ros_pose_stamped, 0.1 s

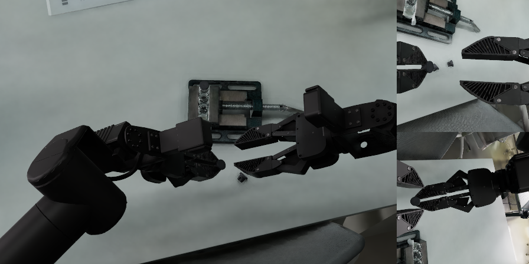R 410 -69 179, 16 81 -56, 96 -26 -12, 34. L 414 -16 114, -5 -62 -78, -99 12 -3, 8. Camera 158 66 1095, 31 -7 -95, -22 -97 0
right_pose: {position: {x: 0.4099, y: -0.0686, z: 0.1786}, orientation: {x: -0.718, y: -0.513, z: -0.340, w: 0.324}}
right_gripper: {position: 0.0336}
left_pose: {position: {x: 0.4145, y: -0.0164, z: 0.1142}, orientation: {x: 0.622, y: -0.709, z: 0.230, w: 0.240}}
left_gripper: {position: 0.0080}

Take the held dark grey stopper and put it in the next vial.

right_pose: {position: {x: 0.4107, y: -0.0692, z: 0.1771}, orientation: {x: -0.719, y: -0.512, z: -0.340, w: 0.324}}
right_gripper: {position: 0.0342}
left_pose: {position: {x: 0.4148, y: -0.0209, z: 0.1212}, orientation: {x: 0.627, y: -0.688, z: 0.255, w: 0.262}}
left_gripper: {position: 0.0000}
